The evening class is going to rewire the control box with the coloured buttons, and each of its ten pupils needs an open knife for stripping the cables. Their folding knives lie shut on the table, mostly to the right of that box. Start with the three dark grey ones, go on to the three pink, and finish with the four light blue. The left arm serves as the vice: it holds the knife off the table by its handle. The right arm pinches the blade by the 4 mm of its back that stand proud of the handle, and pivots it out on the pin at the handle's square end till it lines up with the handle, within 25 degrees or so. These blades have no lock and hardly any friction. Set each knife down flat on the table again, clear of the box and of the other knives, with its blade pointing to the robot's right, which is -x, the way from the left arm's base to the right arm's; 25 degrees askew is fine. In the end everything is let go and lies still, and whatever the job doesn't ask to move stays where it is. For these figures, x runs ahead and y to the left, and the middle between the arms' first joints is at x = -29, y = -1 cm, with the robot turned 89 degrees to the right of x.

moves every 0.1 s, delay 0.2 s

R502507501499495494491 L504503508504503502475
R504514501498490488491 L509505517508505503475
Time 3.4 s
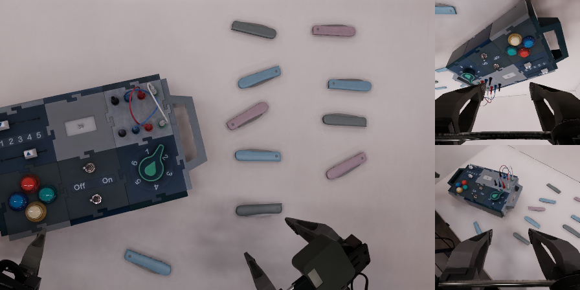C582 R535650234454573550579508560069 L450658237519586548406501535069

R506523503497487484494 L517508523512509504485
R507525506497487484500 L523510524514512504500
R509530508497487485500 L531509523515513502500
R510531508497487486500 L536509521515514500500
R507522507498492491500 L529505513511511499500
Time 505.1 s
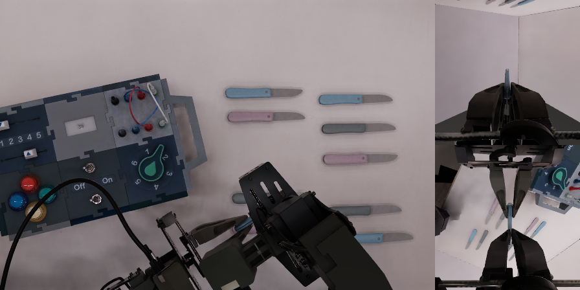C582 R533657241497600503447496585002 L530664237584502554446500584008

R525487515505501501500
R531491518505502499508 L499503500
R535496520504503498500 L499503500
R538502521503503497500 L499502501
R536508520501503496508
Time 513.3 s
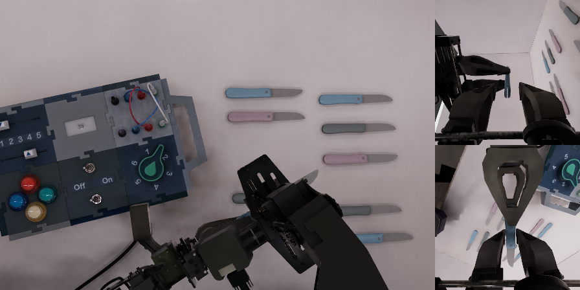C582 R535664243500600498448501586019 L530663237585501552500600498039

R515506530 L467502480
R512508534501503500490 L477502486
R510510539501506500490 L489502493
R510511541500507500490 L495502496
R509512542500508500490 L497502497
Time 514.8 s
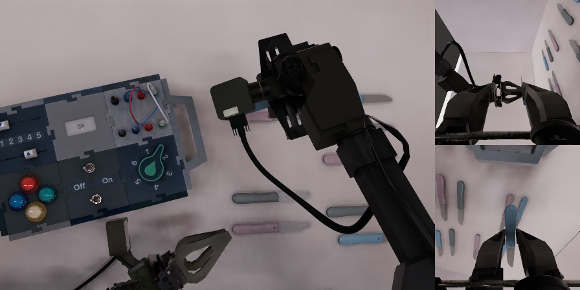C582 R541679289499600499472501596019 L522662232585499552501600499044

R503518537501509500490 L498504498
R503521535501509500490 L498503499
R503523534501508500490 L498503498
R503524533501508500490 L499503498
R503524528502509500490 L498503498
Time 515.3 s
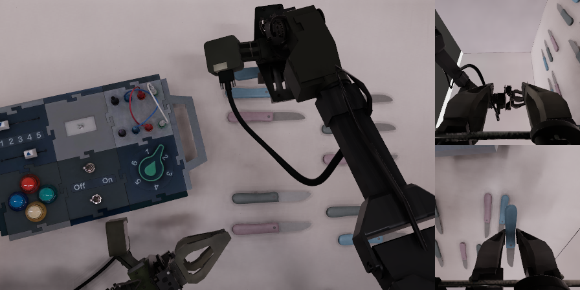C582 R540689304499600498484502599019 L522662232585499552501600499044

R503523522502509500490 L498503498
R503520517502508500490 L498503499
R503510513502505500490 L498503499
R504507510502503501490 L499503498
R505506509 L499503498
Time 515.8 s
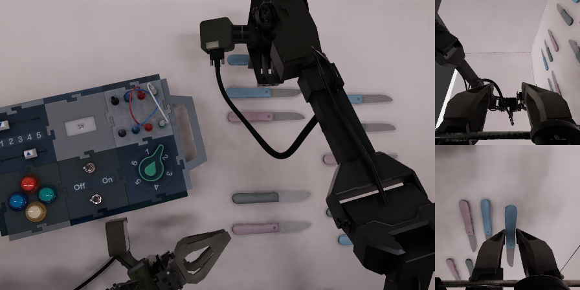C582 R540702312499600497496503600019 L522662232585499552501600499044

R503507508 L499503498
R503505508 L498503499
R503503507 L498503499
R503501506 L498503499
R504501506 L498503499
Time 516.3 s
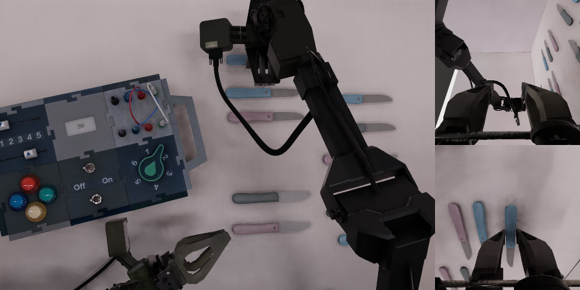C582 R540707313499600497497503600019 L522662232585499552501600499044

R504502506 L499503499
R503502506 L499502499
R503499505 L499503499
R503495506 L499503499
R503493506 L499503499
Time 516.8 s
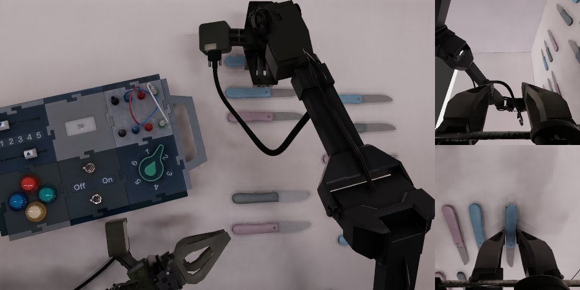C582 R540710313499600497497502600019 L522662232585499552501600499044

R504493506 L499503499
R504493506 L499503499
R504493506 L499503499
R504494505
R503494505 L499502499
R502494505 L499502500
R501494504
R502494504
R501495503 L499502500
R501495503 L499502500
R502494504
R501494504
R501494504
R501494504 L499502500
R501494503
R502494504
R502495503
R501495503
R501496503
R502495503
R501495503
R502495502
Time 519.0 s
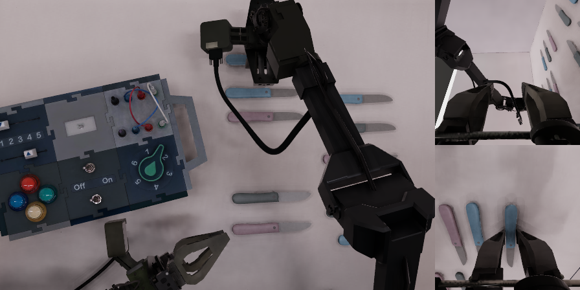C582 R540710314499600498497502600019 L522663232585500552501600499044

R502495502501500500518
R502496502501500500518
R502495503501500500515
R502495502
R501495502
R501495503
R501495503
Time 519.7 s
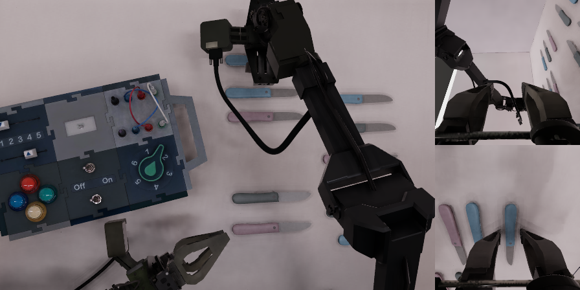C582 R540710314499600499497501600036 L522663232585500552501600499044

R502485502
R502474502
R501457503
R501442506
R500437507504500500500
R500438506504500500500
R500444505503500500500
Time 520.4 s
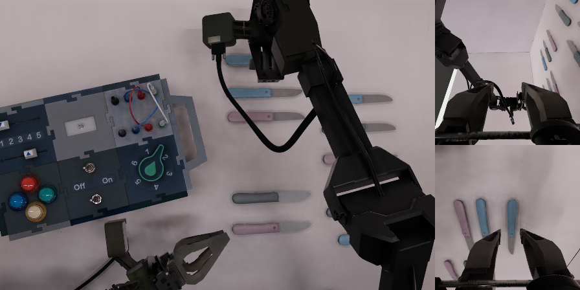C582 R541701314499600497498503600036 L522663232585500552501600499044

R499450504
R499464504503499501500
R499476503503500501500
R498483503503500501500
R499485504503500500500
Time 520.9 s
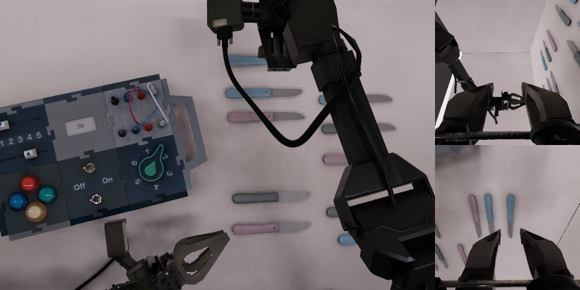C582 R541686314500600497498503600036 L522663232585500552501600499044

R498484504503499501500
R498485504503499501500
R498487503503499501500
R499487503503500500500
R500487503503500500500
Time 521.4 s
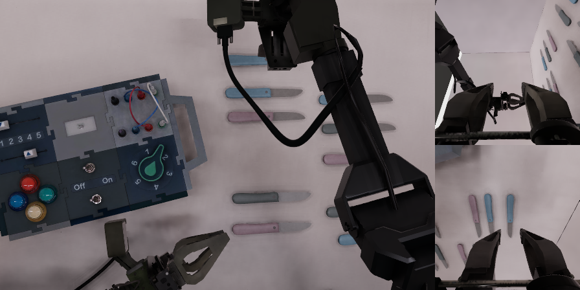C582 R541685314499600497498503600036 L522663232585500552501600499044

R500487503
R498486503503499501500
R499487502
R499487503
R498487502
R499487501
R499487502
R499487502
R499487502
R499487502
R499487502
R499490501
R500492500
R500493500
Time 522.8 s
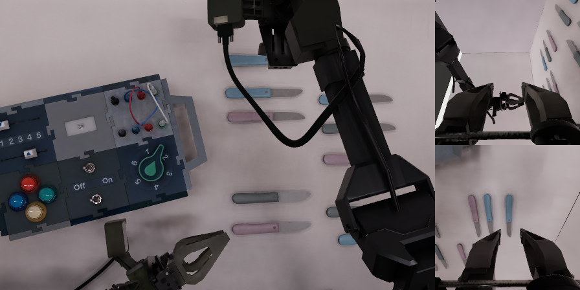C582 R541684315499600498498502600036 L522663232585500552501600499044

R500493500
R499492501
R500493500
R499493500
R499493500
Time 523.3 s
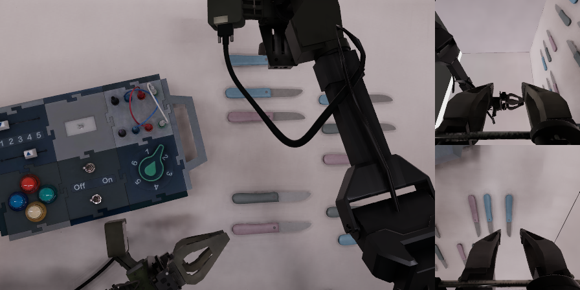C582 R541684315499600498498502600036 L522663232585500552501600499044

R499493501
R499492501
R499492501
R499493500
R499493500
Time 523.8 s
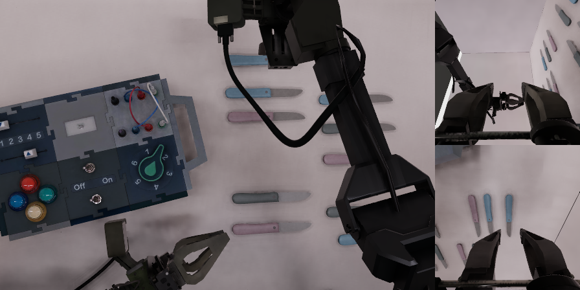C582 R541684315499600498498502600036 L522663232585500552501600499044

R499492501
R499492501
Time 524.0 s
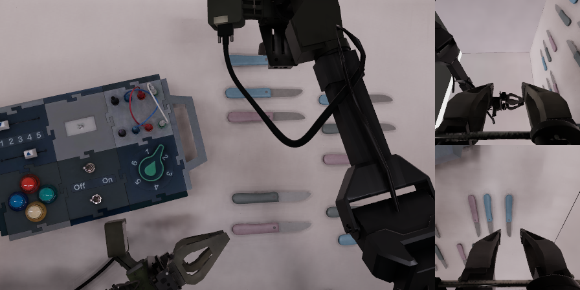C582 R541684315499600498498502600036 L522663232585500552501600499044

done
